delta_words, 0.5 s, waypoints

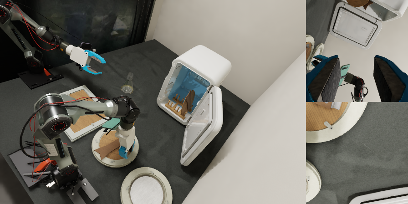R 92 799 435, 19 98 -4, 43 -4 90, 26. L -118 635 824, 89 1 -45, 19 -91 38, 49. Camera 863, 19 69 70, 96 -27 0

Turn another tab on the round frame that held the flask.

R left 22 up 6 near 37 tipaway 5 cw 24 tipleft 1 close 1 L right 0 tipaway 0 open 1
